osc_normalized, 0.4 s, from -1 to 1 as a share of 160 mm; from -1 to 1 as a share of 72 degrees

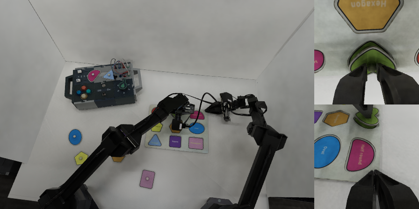R 500 -272 16, -7 85 -52, 100 8 -1, 0. L 478 -110 31, 23 -1 -97, 7 100 1, 12. Camera 61 -32 934, 44 3 -90, 9 -100 1

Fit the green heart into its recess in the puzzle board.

[0.000, 0.000, 0.000, 0.000, 0.000, 0.000, 1.00, -0.003, 0.003, -0.017, 0.000, 0.000, 0.000, 1.00]
